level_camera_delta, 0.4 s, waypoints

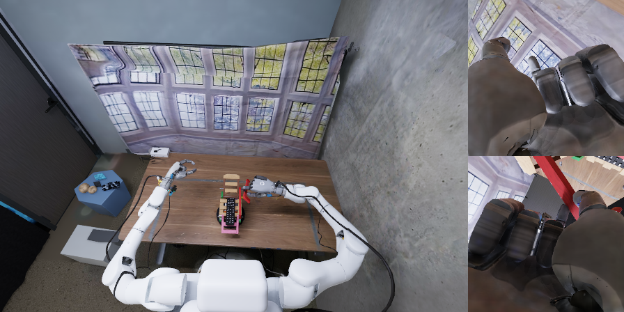R 82 990 578, -53 81 28, 69 59 -42, 13, tips -49 -157 229, -47 -176 229, -23 -147 130, -4 -151 127, 16 -156 123. L -221 948 719, 88 39 29, -33 4 94, 34, tips -70 145 223, -69 189 224, -30 149 127, -9 149 125, 11 154 120. Camera 1293, 1 76 65, 100 -1 0

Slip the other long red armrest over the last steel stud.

R454470499490510521487t500500500r500500500 L505501473517500520499t500500500i500500500
